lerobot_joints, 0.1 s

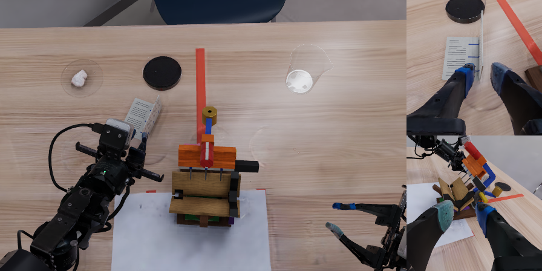R joints -6 60 -34 64 1 31 74, 215 -195 187, 46 89 -5, 88 -44 16, 23. L joints -24 -28 54 56 -44 2 -4, 396 116 71, 80 -34 -50, -39 -92 1, 17. Camera 125 2 814, 33 -1 -94, -3 -100 0
{"right_j1.pos": -5.6, "right_j2.pos": 60.3, "right_j3.pos": -34.4, "right_j4.pos": 64.3, "right_j5.pos": 0.5, "right_j6.pos": 30.5, "right_j7.pos": 74.1, "right_grip.pos": 25, "left_j1.pos": -23.6, "left_j2.pos": -28.3, "left_j3.pos": 54.5, "left_j4.pos": 56.0, "left_j5.pos": -44.2, "left_j6.pos": 1.5, "left_j7.pos": -3.8, "left_grip.pos": 18}

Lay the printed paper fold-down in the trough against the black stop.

{"right_j1.pos": -5.6, "right_j2.pos": 60.3, "right_j3.pos": -34.4, "right_j4.pos": 64.3, "right_j5.pos": 0.5, "right_j6.pos": 30.5, "right_j7.pos": 74.1, "right_grip.pos": 24, "left_j1.pos": -24.8, "left_j2.pos": -26.6, "left_j3.pos": 54.7, "left_j4.pos": 53.1, "left_j5.pos": -43.9, "left_j6.pos": 0.6, "left_j7.pos": -4.5, "left_grip.pos": 18}
